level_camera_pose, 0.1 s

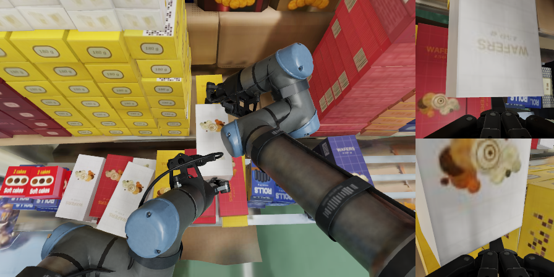R 9 605 387, -60 78 17, -80 -60 -2, 1. L 26 621 136, 36 83 42, 91 -40 3, 0. Camera 751, 1 92 39, 100 -1 0
R502651347440578517420440498001 L506655284536583542591460503000

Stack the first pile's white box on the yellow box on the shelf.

R502652350440578517420440498000 L506655289535583543591459503000
